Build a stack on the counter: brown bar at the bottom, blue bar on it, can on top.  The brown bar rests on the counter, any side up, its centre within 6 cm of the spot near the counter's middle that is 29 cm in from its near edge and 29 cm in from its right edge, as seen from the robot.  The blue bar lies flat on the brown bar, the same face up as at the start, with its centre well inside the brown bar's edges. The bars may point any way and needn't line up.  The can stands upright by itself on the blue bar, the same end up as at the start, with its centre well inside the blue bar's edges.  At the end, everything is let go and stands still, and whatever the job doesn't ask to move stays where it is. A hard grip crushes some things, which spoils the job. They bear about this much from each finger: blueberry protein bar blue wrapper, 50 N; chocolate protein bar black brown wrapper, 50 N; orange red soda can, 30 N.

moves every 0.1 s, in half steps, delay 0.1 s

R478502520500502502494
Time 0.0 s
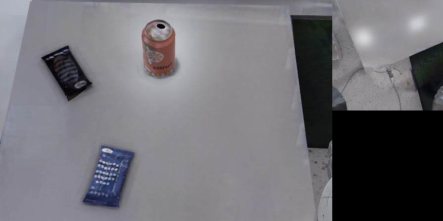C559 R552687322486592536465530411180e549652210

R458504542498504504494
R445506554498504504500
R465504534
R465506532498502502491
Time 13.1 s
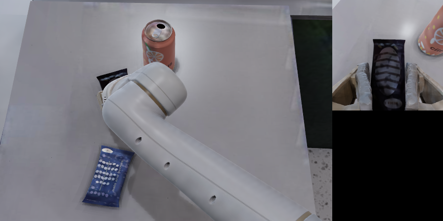C559 R478724396479578558406500466061e534661271

R549508469502508500490
R543512472502506500490
R536512476500506500490
R523508486
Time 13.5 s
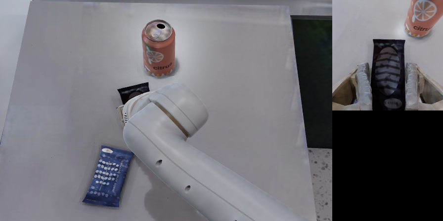C559 R488726389482578559404500472061e539659262

R515512490
R513516491
R515516490
R511510493
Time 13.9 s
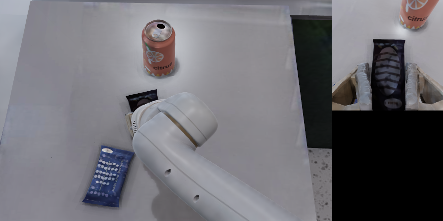C559 R491728387482578560404500472061e541658260

R508510497
R504510498
R502512498
R502510500
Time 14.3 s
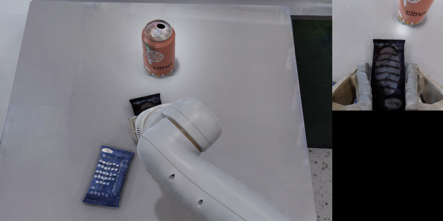C559 R492730386483578560404500472061e541658259

R502510500
R502512500
R502510500
R500506502
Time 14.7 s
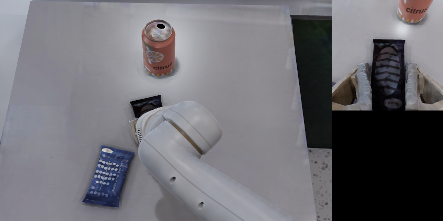C559 R493731386483578560404500472061e541658259

R500506502
R500504502
hold
R500504500
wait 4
R500500500500500500523
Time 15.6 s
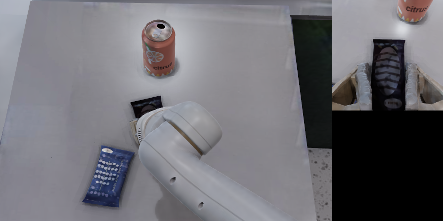C559 R493732386483578560404500472061e541658259

R500500500500500500523
R500500500500500500518
hold
hold
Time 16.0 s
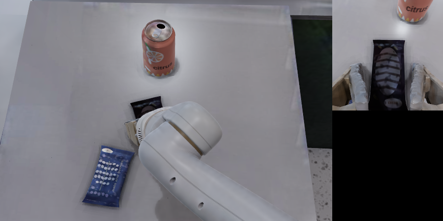C559 R493732386483578560404500472082e541658259

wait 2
R498482496
R495466492
R486458485498506498500
R480462478494510499500
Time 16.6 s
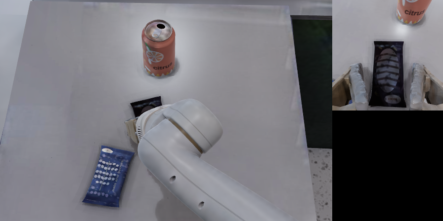C559 R493728385484579559404500474082e541658258

R473466470490514497505
R475470466486518497505
R468478463484520498506
R468484459482524498500
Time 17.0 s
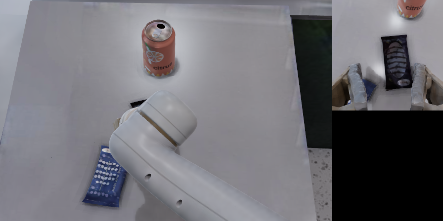C559 R488723378493585553401500486088e538656258

R464490457482524498506
R464492457480524500505
R466498457478526502500
R466504457480526502500
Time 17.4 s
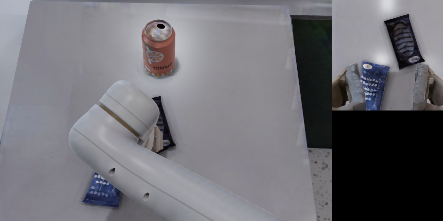C559 R483722369503592540400500506094e534656262

R477506474488514501500
R480506480490508501500
R481508474490512501500
R480510476490512501500
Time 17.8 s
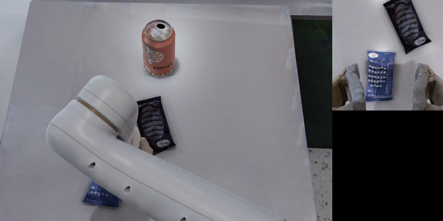C559 R478723363506595531402501519095e531657265

R484510477492508501500
R489504489
R493506491496502500500
R493508489
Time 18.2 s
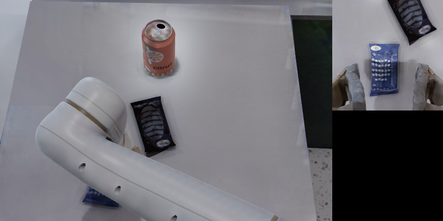C559 R476725360507596526403501524095e529657266

R491508489e491492493
R491508489e491490491
R491502491
R493504491498502502500
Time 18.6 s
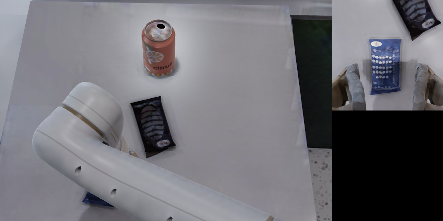C559 R474727358508597525403501525095e528656266

R495504492
R498502496
R498500496
hold
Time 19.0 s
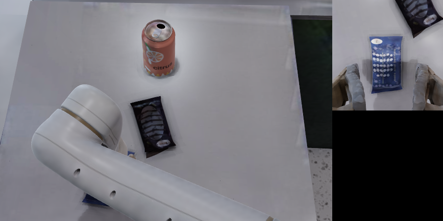C559 R474727357507597524403501525095e528656266

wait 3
R498518502
R497538506
R502540504500500498493
R504530502500502498493
R504516502500502500460
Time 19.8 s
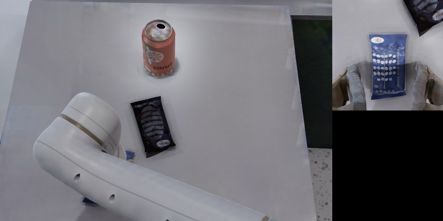C559 R473733357507597524403500525090e528656266

R504506502500500500460
R500508500500498498460
R500504498498498498460
R500504498498500498460
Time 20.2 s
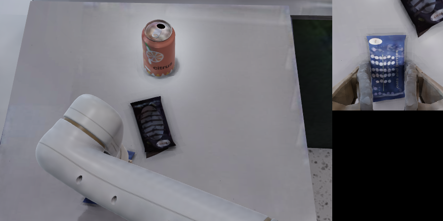C559 R474733358507597525403500526057e528656266

R500504500498500500460
R500504500500500500460
R500478500
R500452500
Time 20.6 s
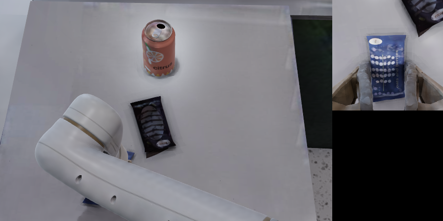C559 R474733357507597524403501526057e528656266

R498444502
R500454502
R500476502
R500492502
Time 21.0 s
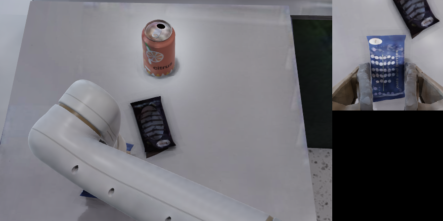C559 R474724357507597525403501526057e528655266

hold
hold
R518498524500488500490
R535498549500474500490
R535502545500482500490
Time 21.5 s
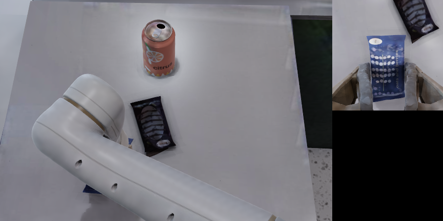C559 R475723360505597525402501518057e528656266

R530506539498480500490
R531506545498470500490
R541506552500470500490
R539508550500468500490
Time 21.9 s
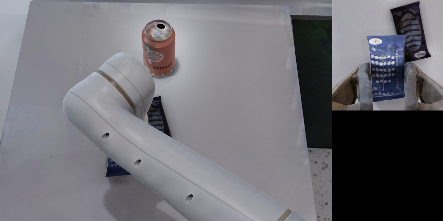C559 R482723369500597525400501497057e528658270

R539512550500472500490
R535514547500478500490
R530512539500482500490
R523514532500492500490
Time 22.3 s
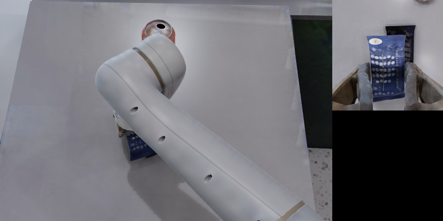C559 R488724379495597525403501475057e529661275

R520516524500498500490
R516514519
R514510517
R509508511
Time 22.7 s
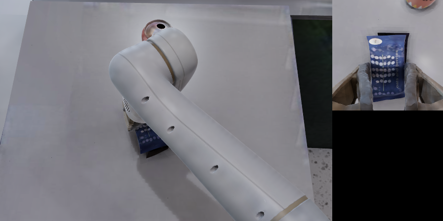C559 R491726383494597525404501473057e528663278

R507510507
R507510507e492498501
R507512507e492498501
R502508504
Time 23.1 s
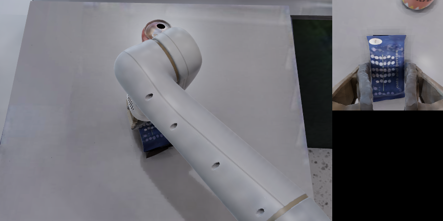C559 R493728385494597525404501473057e528663279

R502508502
R502510502
R502508502
R502506502
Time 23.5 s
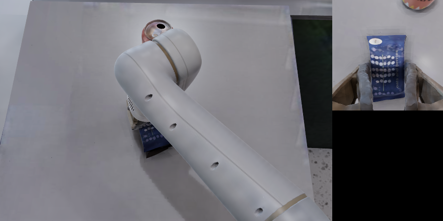C559 R493729385494597525404501473057e527663279

R502504502
R502504500
hold
hold
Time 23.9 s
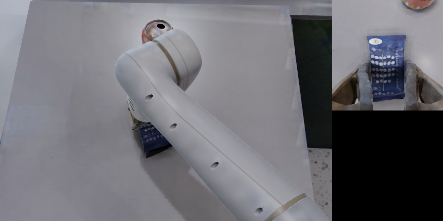C559 R493730385494597525404501473057e527663279

hold
hold
R502500500500498500523
R502500500500498500523
R500500500500500500518
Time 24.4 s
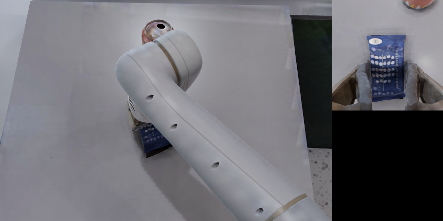C559 R493730385494597525404501472069e528663279

hold
hold
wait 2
R501476506
R503452512
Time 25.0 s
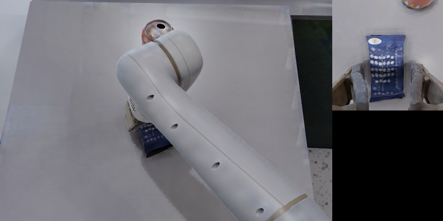C559 R493729385494597525404501472078e528663279

R511438527511500505510
R514436539519500506510
R523432548527502507518
R526432556533502509514
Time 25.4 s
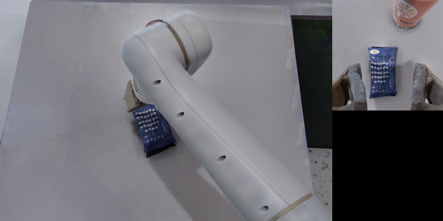C559 R494717392491594533404501472091e528663279

R528438558533502511520
R524444558531500511514
R522454558529500507507
R518462557525502506500
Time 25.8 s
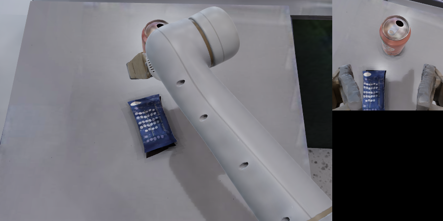C559 R499703406484580557404500472114e531663276

R512480539515500505500
R507488533512500503500
R505490536510502503500
R503492532508502503500
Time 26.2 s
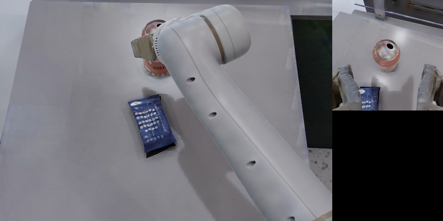C559 R500699413482574565404500472115e532664277

R504496520
R504500516504500502500
R500500518
R500502516502500500500
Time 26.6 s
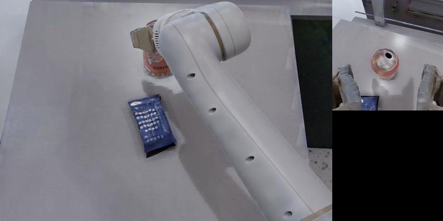C559 R499698418480571568404500472115e531665279

R499502510
R497504508
R495504509
R493504509502500500500
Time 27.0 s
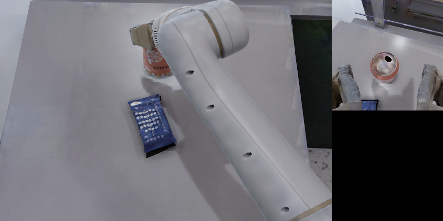C559 R499699420480571568404500472115e531666281

R493504509
R495506507
R494506505
hold
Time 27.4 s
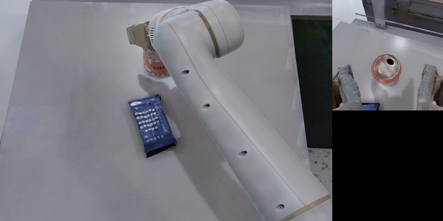C559 R497700421480570568404500472115e530667282

hold
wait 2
R498524518
R491548535
R491554533
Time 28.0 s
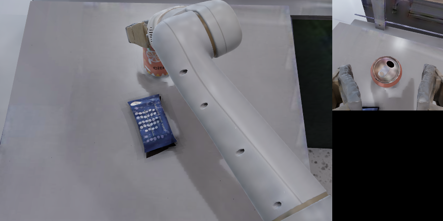C559 R497703424480570569404500472115e529667283

R496548517498502500494
R500546504500502500494
R502532498500500500488
R504508496500500500488
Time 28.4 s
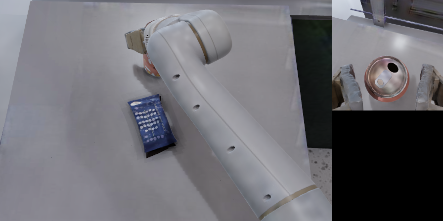C559 R495713427481570569404500473107e528670287

R504496498500500500488
R502498498500500500488
R502498498500500500488
R502498498500500500488
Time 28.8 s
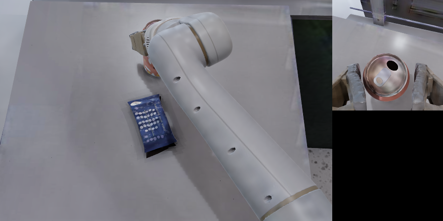C559 R495713427481570569404501472089e529670286

R502498500500500500488
R502500500500500500488
R502500500500500500488
R500500500500500500488
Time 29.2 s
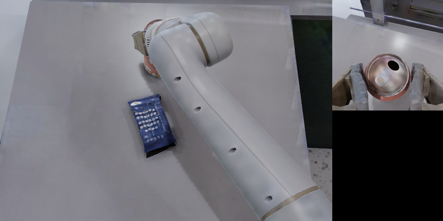C559 R496713427481570569404500473080e529670286

R500500500500500500494
R500500500500500500494
R500478500500500500494
R500456500500500500504
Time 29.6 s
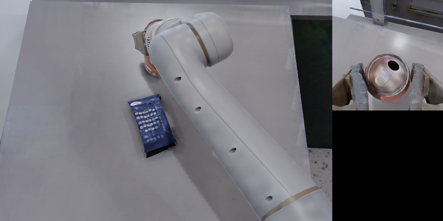C559 R496712426481570569404501473080e529670286

R498442502
R496442502
R496468502
R496494502
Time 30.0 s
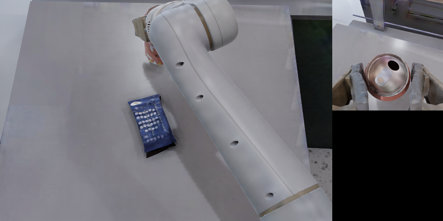C559 R496701426481570569404500473080e527670287

R496504500
R496504500
R498502500
hold
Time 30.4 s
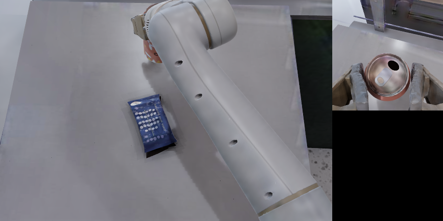C559 R496701426481570569404501473080e527669286

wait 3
R495500470
R492500440
R493486430
R499482428
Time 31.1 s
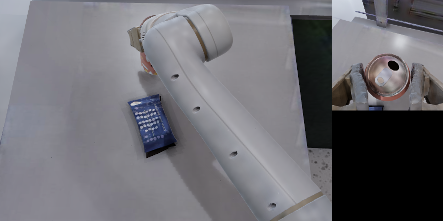C559 R494703419481571568404500473080e530665280

R497486426
R495486428
R495490430
R496494436
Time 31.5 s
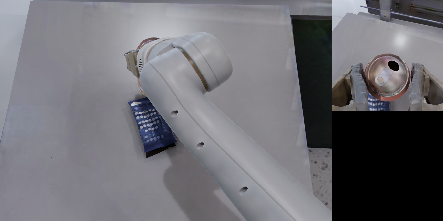C559 R493702405481571568404500473080e535659267

R497494444
R498494460
R499498470
R499502474
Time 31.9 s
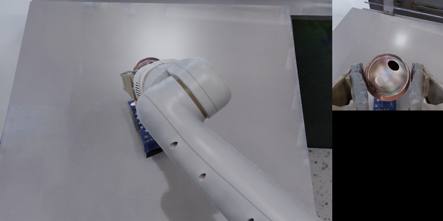C559 R492703395481570568404500473080e538656258

R500502476
R500500480
R501500486
R501500492
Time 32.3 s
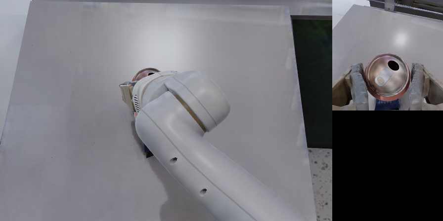C559 R491704390481570568404500473080e540655254

R501502494
R501504492
R501502494
R502502496
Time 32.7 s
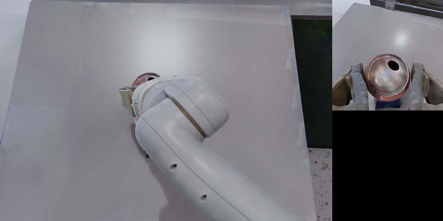C559 R491706389481570568404500473080e540655253

R502504498
hold
hold
hold
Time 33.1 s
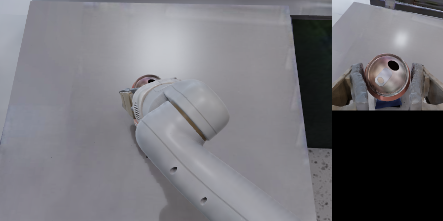C559 R492706388481570569404500473080e540655253

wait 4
R500500500500500500533
R500500500500500500533
R500500500500500500520
hold
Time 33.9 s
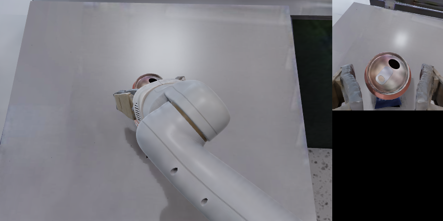C559 R492706388481570569404501473110e540654252

hold
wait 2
R501464494500500500506
R503428490500500500506
R504406480
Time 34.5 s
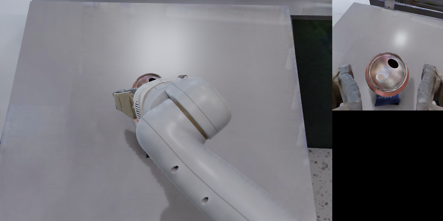C559 R492702388481570568404501473115e541654251

R505408471
R508420463
R510436457
R505466473
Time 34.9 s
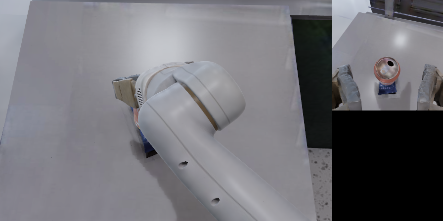C559 R494686381481570569404501473117e542653247

R499486492
hold
hold
hold
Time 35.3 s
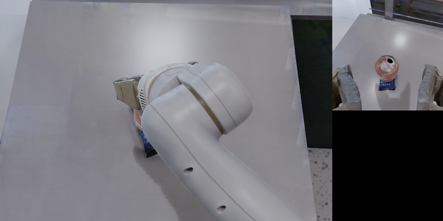C559 R495683379481570569404501473117e542653245

hold
hold
hold
hold
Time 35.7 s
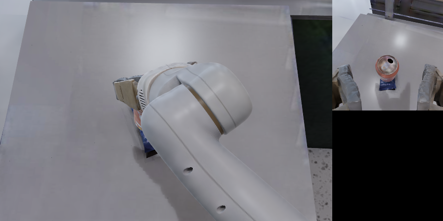C559 R495683379481570569404501473117e542653245

hold
hold
hold
hold
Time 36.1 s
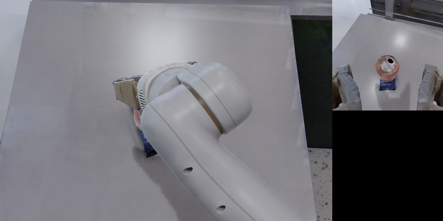C559 R495683379481570569404501473117e542653245

hold
hold
hold
